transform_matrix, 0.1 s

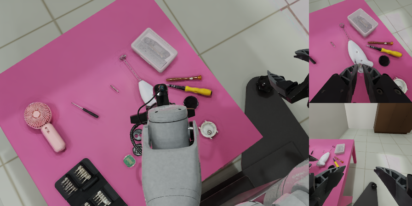R 253 -194 170, 80 14 -58, 15 -99 -3, 79. L 328 96 55, 41 -15 -90, -37 -93 -1, 10. Camera 81 246 1133, 24 -13 -96, -48 -88 0
right matrix: 0.576 0.154 0.803 0.253 0.069 -0.988 0.140 -0.194 0.814 -0.025 -0.580 0.170; gripper: 0.079
left matrix: 0.833 -0.371 0.411 0.328 -0.337 -0.929 -0.154 0.096 0.439 -0.010 -0.898 0.055; gripper: 0.010

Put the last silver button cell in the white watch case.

left matrix: 0.814 -0.420 0.402 0.301 -0.378 -0.908 -0.183 0.068 0.442 -0.003 -0.897 0.055; gripper: 0.006
